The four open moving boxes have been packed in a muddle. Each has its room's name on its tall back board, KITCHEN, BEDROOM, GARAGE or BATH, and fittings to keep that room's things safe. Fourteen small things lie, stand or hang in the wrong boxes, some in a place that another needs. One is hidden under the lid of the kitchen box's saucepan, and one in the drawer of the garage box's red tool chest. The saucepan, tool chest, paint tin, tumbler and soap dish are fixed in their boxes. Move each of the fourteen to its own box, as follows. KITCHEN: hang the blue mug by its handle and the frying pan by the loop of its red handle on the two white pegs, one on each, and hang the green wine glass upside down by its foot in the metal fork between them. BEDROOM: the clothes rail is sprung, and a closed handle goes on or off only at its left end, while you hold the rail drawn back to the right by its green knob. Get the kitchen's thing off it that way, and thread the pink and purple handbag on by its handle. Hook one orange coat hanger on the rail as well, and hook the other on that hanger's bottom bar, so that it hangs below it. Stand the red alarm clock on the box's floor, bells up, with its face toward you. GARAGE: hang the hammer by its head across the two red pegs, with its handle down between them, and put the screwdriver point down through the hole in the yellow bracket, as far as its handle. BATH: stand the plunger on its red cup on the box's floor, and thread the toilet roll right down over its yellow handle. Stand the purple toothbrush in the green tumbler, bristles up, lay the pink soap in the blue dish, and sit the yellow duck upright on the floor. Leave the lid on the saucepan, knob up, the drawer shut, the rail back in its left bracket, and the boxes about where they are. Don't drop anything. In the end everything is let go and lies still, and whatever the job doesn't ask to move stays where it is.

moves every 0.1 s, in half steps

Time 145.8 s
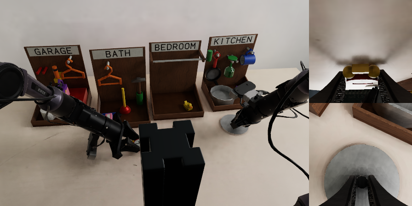C541 R568640388471586542581498559014 L487640362571570508488500599039

hold
R496486498 L500484500
R492468495500496502490 L502466498502502500490
R496460498500498502490 L500460498
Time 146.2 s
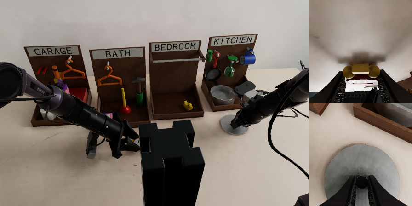C541 R568639387471587540580499560014 L487639362569572509488499599039

R500454500502500500490 L500456498498500498490
R500458506 L502466498
R500466506 L504474498
R498474506 L504482496
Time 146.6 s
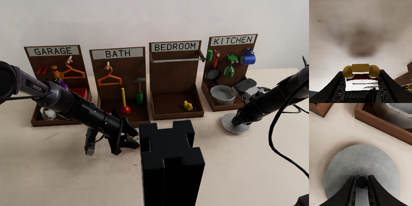C541 R568637387472587540581499559014 L486636363569572510487499599039

R498476504 L504482496
R498476504 L504482496
R496476504 L504482496
R498480504 L504484496
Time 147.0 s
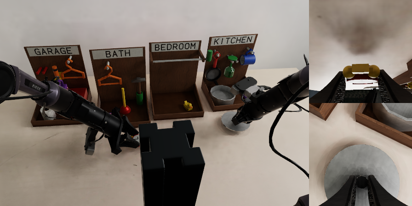C541 R568635387471587541580499559014 L487635363569572510487499599039

R498488504 L504490496
R500494502 L502494498
hold
hold
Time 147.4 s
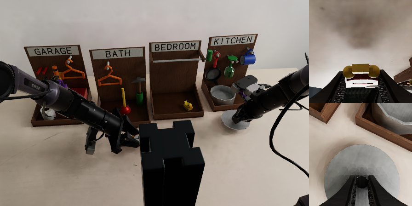C541 R567634388471586541580498559014 L487634362570571508488500599039

hold
hold
L506506502504508504490
L510512505507516508490
L519504515519532515490
